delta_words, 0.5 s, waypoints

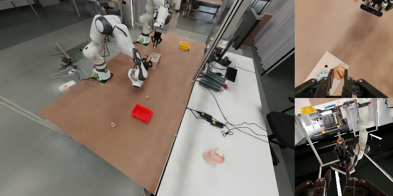R 52 600 964, 33 -32 89, -94 -21 27, 35. L 121 582 1179, -18 92 -35, -94 -26 -20, 25. Camera 882, 5 80 59, 100 -6 0

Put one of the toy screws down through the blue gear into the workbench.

R right 2 down 45 near 80 tipnear 25 ccw 4 tipleft 3 open 1 L right 24 down 78 away 49 tipaway 20 tipright 10 close 25
